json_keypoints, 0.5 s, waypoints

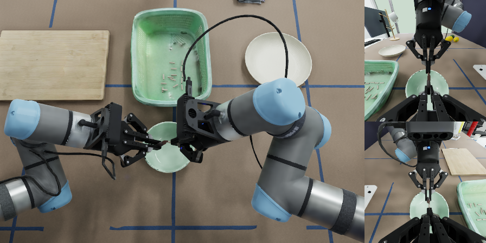R 394 -14 104, 1 57 -82, 100 -2 1, 3. L 393 39 78, -2 -82 -58, -100 2 0, 11. Camera 189 -18 796, 35 -1 -94, -1 -100 1
{"right": {"points": [391.9, -83.0, 202.8, 381.9, -14.0, 104.4, 405.2, -14.3, 104.5]}, "left": {"points": [395.3, 136.9, 147.5, 378.1, 39.0, 78.5, 408.7, 38.5, 78.4]}}

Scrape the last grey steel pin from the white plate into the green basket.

{"right": {"points": [440.6, -91.7, 223.3, 431.6, -26.5, 122.4, 452.1, -26.8, 122.5]}, "left": {"points": [395.3, 137.6, 146.9, 383.3, 39.6, 77.9, 403.6, 39.2, 77.8]}}
